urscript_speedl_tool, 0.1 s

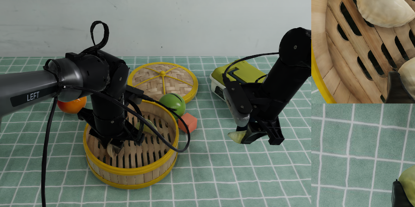R 194 429 374, -21 98 3, -14 -6 99, 24. L -92 461 372, -6 99 12, 90 10 -42, 24. Camera 510, 0 67 74, 100 -1 0

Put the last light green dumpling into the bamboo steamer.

speedl(in_tool([0.002, -0.003, 0.000, 0.00, 0.00, 0.00]), a=5) # right
rq_move(226) # right
speedl(in_tool([-0.001, 0.001, 0.004, 0.00, 0.00, 0.00]), a=5) # left
rq_move(228) # left
